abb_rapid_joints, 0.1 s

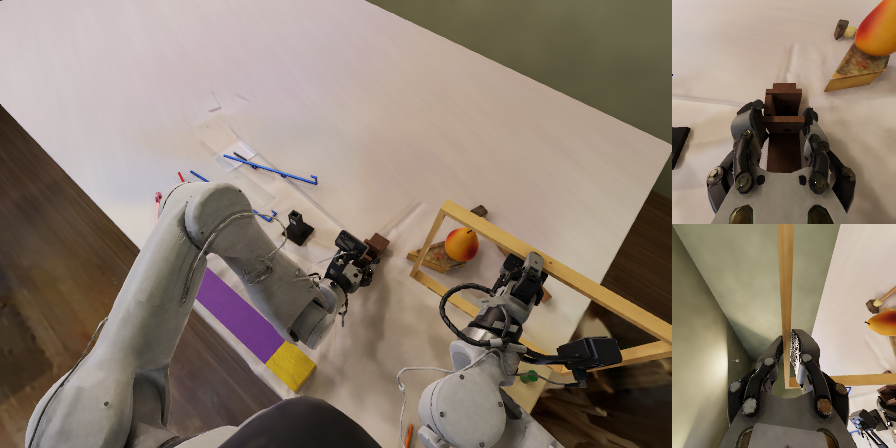R joints 19 -57 -1 -118 99 1 -80, 534 -51 384, 100 7 0, -1 1 -100, 10. L joints -23 -66 63 -112 -80 31 70, 518 219 46, 94 8 -34, 9 -100 -1, 48. Camera 177 17 868, 38 33 -86, 66 -75 0
T_ROB_R: MoveAbsJ [18.7,-57.1,-0.9,-118.2,99.4,0.6,-80.4], vmax, fine, tool0;
T_ROB_R: g_MoveTo 9.7;
T_ROB_L: MoveAbsJ [-23.0,-66.0,63.4,-111.7,-79.8,31.1,69.5], vmax, fine, tool0;
T_ROB_L: g_MoveTo 47.8;

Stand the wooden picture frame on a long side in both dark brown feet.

T_ROB_R: g_MoveTo 0.0;
T_ROB_L: MoveAbsJ [-22.4,-66.3,63.4,-111.2,-79.6,30.8,69.7], vmax, fine, tool0;
T_ROB_L: g_MoveTo 4.3;
